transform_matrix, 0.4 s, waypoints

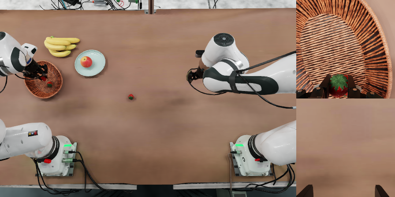R 334 -249 152, 0 0 -100, 1 -100 0, 89. L 413 659 71, -1 1 -100, 40 -92 -1, 28. Camera -81 16 1024, 35 1 -94, 0 -100 -1
right matrix: 1.000 0.007 0.004 0.334 0.007 -1.000 -0.004 -0.249 0.004 0.004 -1.000 0.152; gripper: 0.089
left matrix: 0.918 0.397 -0.013 0.413 0.397 -0.918 0.009 0.659 -0.008 -0.013 -1.000 0.071; gripper: 0.028

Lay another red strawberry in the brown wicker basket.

right matrix: 1.000 0.007 0.004 0.334 0.007 -1.000 -0.005 -0.250 0.004 0.005 -1.000 0.152
left matrix: 0.915 0.404 -0.001 0.428 0.404 -0.915 -0.004 0.674 -0.003 0.003 -1.000 0.043; gripper: 0.001
